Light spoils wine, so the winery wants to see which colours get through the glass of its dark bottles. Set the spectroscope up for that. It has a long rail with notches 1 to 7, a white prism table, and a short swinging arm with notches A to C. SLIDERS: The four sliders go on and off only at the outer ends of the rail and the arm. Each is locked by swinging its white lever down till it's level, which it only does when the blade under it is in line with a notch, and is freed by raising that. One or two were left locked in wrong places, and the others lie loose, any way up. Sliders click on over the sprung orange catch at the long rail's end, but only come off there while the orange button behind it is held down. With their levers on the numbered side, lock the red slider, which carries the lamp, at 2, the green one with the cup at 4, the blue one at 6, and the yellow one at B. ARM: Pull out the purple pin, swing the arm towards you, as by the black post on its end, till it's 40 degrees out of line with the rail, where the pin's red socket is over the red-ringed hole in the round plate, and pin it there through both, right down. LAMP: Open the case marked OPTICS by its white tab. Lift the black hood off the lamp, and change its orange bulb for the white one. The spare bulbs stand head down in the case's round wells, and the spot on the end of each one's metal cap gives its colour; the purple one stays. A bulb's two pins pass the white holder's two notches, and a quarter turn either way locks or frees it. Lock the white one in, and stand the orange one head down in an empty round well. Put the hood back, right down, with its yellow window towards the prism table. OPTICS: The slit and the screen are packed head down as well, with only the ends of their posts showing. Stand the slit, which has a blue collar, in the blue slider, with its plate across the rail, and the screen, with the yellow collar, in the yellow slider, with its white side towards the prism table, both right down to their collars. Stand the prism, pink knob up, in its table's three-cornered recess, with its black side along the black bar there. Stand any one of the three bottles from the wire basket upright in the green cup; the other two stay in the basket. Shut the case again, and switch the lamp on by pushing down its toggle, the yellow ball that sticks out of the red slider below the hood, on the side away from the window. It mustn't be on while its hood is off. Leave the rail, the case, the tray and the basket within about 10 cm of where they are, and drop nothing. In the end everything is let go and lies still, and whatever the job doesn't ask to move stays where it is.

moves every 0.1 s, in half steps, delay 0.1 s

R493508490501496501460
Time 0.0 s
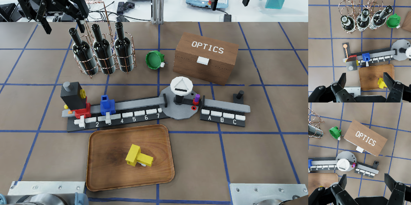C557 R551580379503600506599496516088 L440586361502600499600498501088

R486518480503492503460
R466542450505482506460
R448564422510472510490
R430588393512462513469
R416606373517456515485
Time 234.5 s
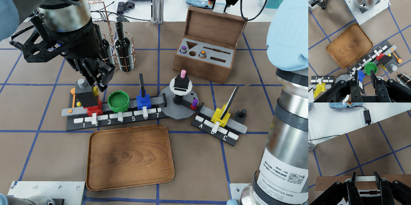C557 R567616441513593533593500464045 L463596324501600500415500552033

R465476404570500472490
R462486398554500479490
R459496393537500487490
R459508390521500494490
R459518390510500496490
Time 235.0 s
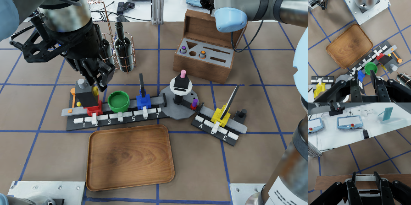C557 R562614428522579557593500464046 L463596324501600500415500552033

R461528394
R461536397
R463546403
R464552407
R467560413
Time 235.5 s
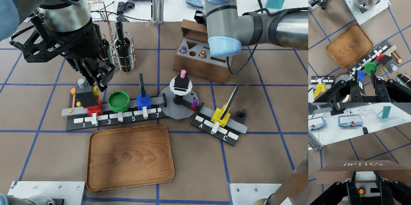C557 R555620411523577559593499464046 L463596324501600500415500552033

R468566417
R471574423
R472580430
R476588437
R478596444
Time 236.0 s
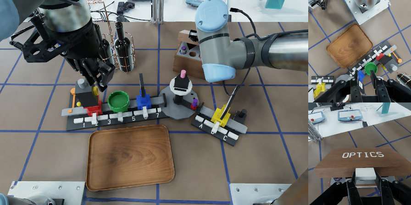C557 R551631400523577560593499464046 L463596324501600500415500552033

R483592456
R485588464
R489570477
R495554486
R496536493
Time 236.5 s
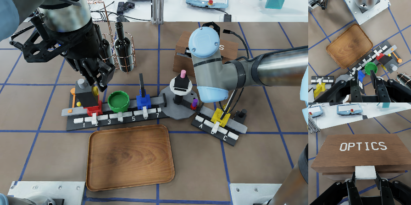C557 R549643394523577560593499464046 L463596324501600500415500552033

R497520497
R499510499
hold
hold
hold
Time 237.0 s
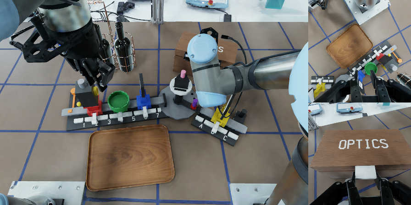C557 R549647394523577560593499464045 L463596324501600500415500552033

hold
R500502500
R501504499504500499490
R501504499
hold
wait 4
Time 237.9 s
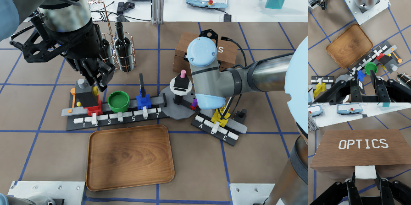C557 R549647394524575561593500464045 L463596324501600500415500552033

hold
hold
R500500500499500499517
R500498500499500499517
R499494496499500499517
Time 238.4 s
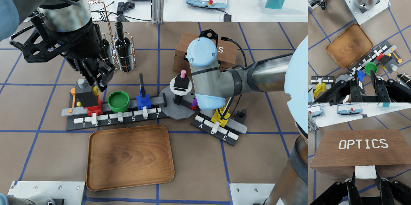C557 R549647393524575561593500464045 L463596324501600500415500552033

R497486491500500500517
R487464477499502501515
R476440463498502504500
R454414469489514521500
R431390480479526536500
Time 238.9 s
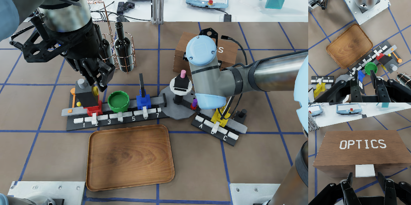C557 R548643390524576560593499463061 L463596324501600500415500552033

R407370500467540556500
R389354514458552570500
R366360527451560579500
R348370534448566585500
R330402542445568588500
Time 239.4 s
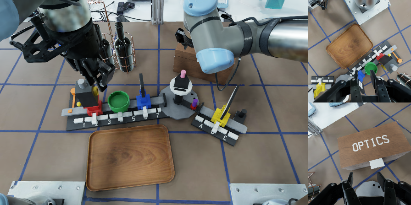C557 R532625392509591539579518441060 L463596324501600500415500552033

R313434547444570586500
R305460552444568586500
R297476556444568586500
R295486559444568586500
R293490561444566586500
